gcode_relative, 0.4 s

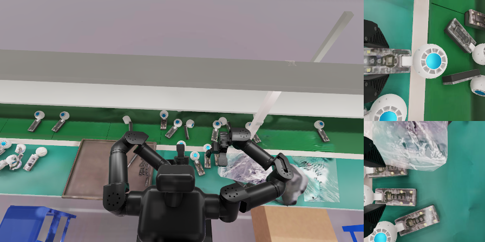R 363 -248 127, 9 0 -100, 2 100 0, 61. L 378 -35 52, 52 4 -85, 4 -100 -1, 43. Camera -179 -20 1342, 55 -1 -83, 2 -100 2

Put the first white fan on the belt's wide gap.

T1 G91 G1 X0.0 Y0.0 Z0.0 A0.0 B0.0 C0.0 S61.6
T2 G91 G1 X0.7 Y0.5 Z16.2 A-0.1 B-0.1 C0.0 S26.9
